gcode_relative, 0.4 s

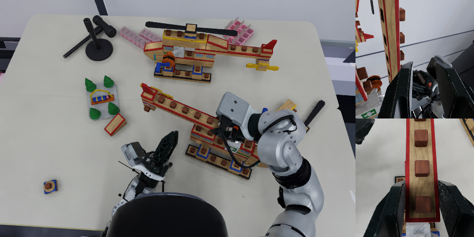R 291 -95 169, 32 63 -71, 91 -41 4, 31. L 261 8 175, 73 -47 50, -42 27 87, 24. Camera 63 -5 700, 42 1 -91, 1 -100 0

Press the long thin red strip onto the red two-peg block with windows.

T1 G91 G1 X0.6 Y-1.0 Z-11.4 A0.3 B0.9 C0.1 S0.0
T2 G91 G1 X0.1 Y0.2 Z-0.1 A0.0 B0.1 C-0.1 S24.0
